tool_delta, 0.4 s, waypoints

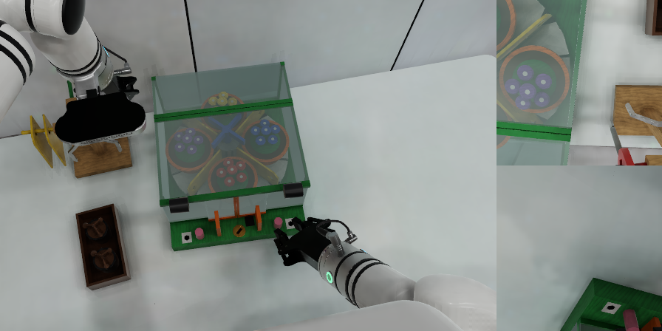R 65 705 221, -35 76 54, -84 0 -55, 26. L -207 628 404, -6 96 29, -97 1 -23, 7. Camera 782, 0 90 43, 100 0 0

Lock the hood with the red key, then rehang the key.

R500500500500500500499 L499506502500500501515
